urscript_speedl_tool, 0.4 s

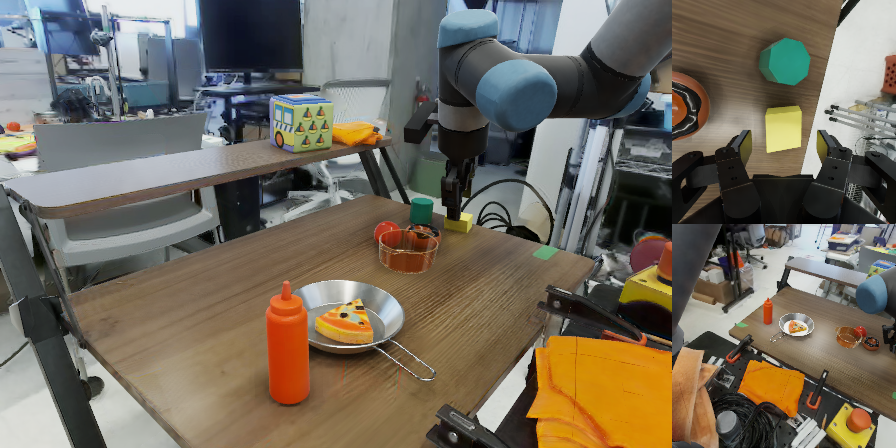R 222 245 744, 18 93 32, 44 -36 82, 58. Camera 302, 2 37 93, 100 -4 0

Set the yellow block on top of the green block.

speedl(in_tool([0.000, 0.000, 0.029, 0.00, 0.00, 0.00]), a=5)
rq_move(81)
